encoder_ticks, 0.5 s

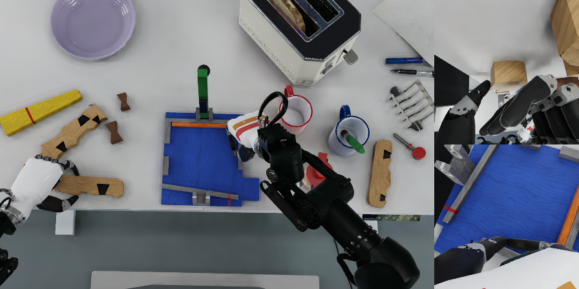R joints 46 -8 36 66 -104 37 -26, 429 -66 46, -28 40 -87, 91 39 -11, 0, tips -48 117 191, -56 143 210, -54 106 159, -75 108 152, -95 111 146. L joints -19 44 -18 -71 96 29 -9, 350 276 16, 5 -76 -65, 100 -1 8, 41, tips 34 105 189, 38 178 197, 42 129 142, 58 138 132, 77 145 123. Camera 166 -37 1260, 22 1 -97, 3 -100 0
2575,1960,2461,2803,860,2465,1750,0,-48,117,191,-56,143,210,-54,106,159,-75,108,152,-95,111,146,1828,2548,1839,1245,3140,2383,1946,41,34,105,189,38,178,197,42,129,142,58,138,132,77,145,123

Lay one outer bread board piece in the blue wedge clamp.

2575,1960,2461,2803,860,2465,1750,0,-48,117,191,-56,143,210,-54,106,159,-75,108,152,-95,111,146,1811,2590,1837,1151,3155,2364,2005,0,34,105,189,38,178,197,42,129,142,58,138,132,77,145,123
